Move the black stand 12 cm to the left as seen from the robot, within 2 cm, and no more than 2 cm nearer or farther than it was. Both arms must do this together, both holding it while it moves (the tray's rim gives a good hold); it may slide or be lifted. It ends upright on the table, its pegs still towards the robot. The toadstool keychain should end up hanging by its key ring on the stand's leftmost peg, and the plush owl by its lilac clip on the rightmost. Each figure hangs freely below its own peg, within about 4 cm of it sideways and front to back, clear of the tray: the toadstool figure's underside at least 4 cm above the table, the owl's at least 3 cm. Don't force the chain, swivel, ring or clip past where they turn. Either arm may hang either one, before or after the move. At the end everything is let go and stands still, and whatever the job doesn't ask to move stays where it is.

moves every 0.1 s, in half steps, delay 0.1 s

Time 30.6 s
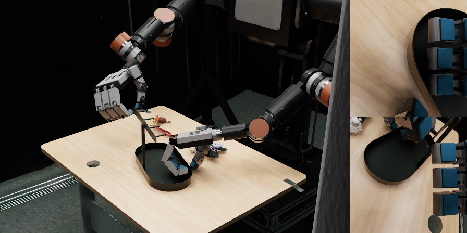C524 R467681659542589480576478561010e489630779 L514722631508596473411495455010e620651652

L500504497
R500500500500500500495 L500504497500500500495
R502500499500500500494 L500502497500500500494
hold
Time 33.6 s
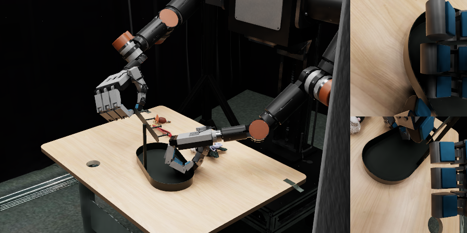C524 R467682658542589480576477561007e492631777 L514723631507596473411494455000e619649652

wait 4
R500500500500500500491
R500500500500500500491
hold
hold
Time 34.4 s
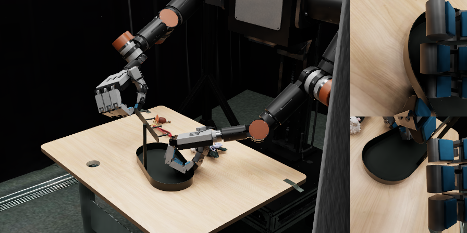C524 R467682658542589480576477561000e492631777 L514723631507596473411494455000e619649652

hold
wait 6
R498500501500500500520
R498500504500500500520
R502500503500500500539
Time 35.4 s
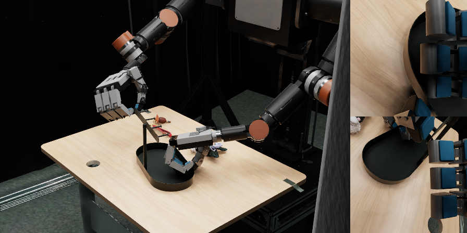C524 R467682658542589480576477561011e491631777 L514723631507596473411494455000e619649652

R505500504500500500528
R511498504498500504527
R514494505498500507517
R512492503497500502508
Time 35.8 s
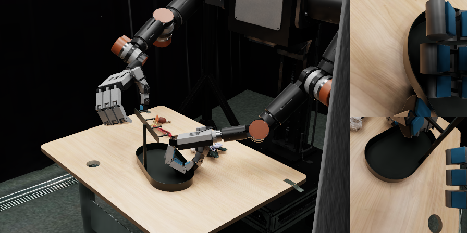C524 R468682659538590481577481561053e488631780 L514723631507596473411494455000e619649652

R510494503498498504513
R510496503499498508513
R510494503497498510506
R508496501
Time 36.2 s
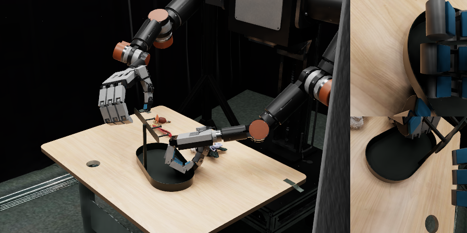C524 R471681660533592480577486562067e485633784 L514723631507596473411494455000e619649652

R510492500499498511500
R514484499497496522500
R510488497497498512500
R504496495
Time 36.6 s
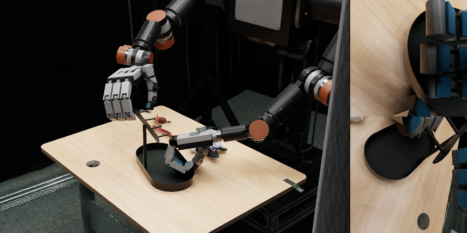C524 R473679660524595479577495564067e484634785 L514723631507596473411494455000e619649652

R502500496500500503500
R502500496499500506500
R502500496
R502498496500498503500
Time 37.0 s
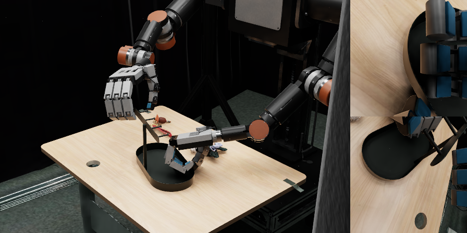C524 R474679659521595479577497564067e485634785 L514723631507596473411494455000e619649652

R501498494498498504500
R501498494499500506500
R502500496
R502500496500498503500
